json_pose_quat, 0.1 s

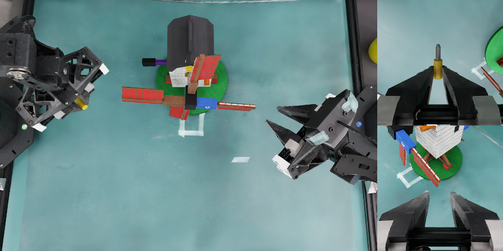R -16 -162 186, 58 61 -55, 75 -66 5, 26. L 7 203 193, 0 -3 -100, 71 -71 2, 9. Camera -165 -11 786, 22 2 -98, 1 -100 -2
{"right": {"position": [-0.016, -0.162, 0.186], "rotation": [0.175, -0.798, -0.371, -0.441], "gripper": 0.026}, "left": {"position": [0.007, 0.203, 0.193], "rotation": [0.014, 0.924, 0.382, -0.005], "gripper": 0.009}}

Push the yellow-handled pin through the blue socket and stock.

{"right": {"position": [-0.011, -0.151, 0.190], "rotation": [0.210, -0.761, -0.372, -0.488], "gripper": 0.027}, "left": {"position": [0.005, 0.179, 0.218], "rotation": [0.042, 0.944, 0.327, -0.012], "gripper": 0.000}}
